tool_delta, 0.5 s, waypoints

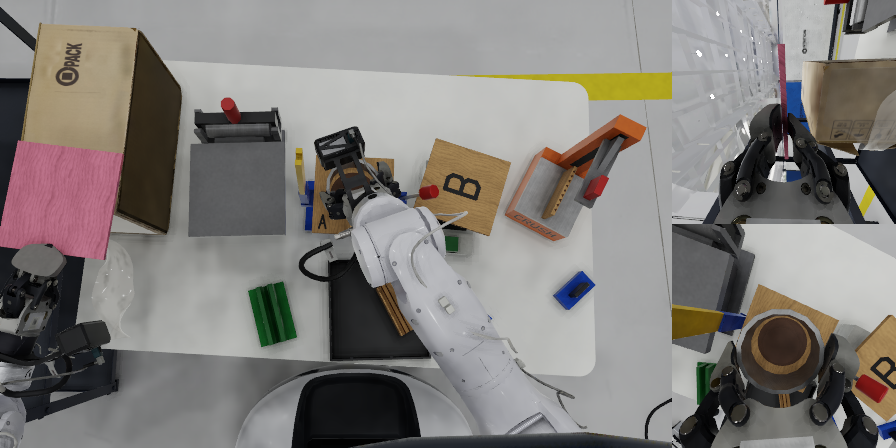R 28 817 202, -21 82 53, 94 1 35, 102. L -394 688 79, 33 -3 94, 0 100 3, 6. Camera 983, 0 99 17, 100 0 0

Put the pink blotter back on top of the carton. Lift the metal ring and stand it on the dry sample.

R519501472500500500460 L469523522493491499495
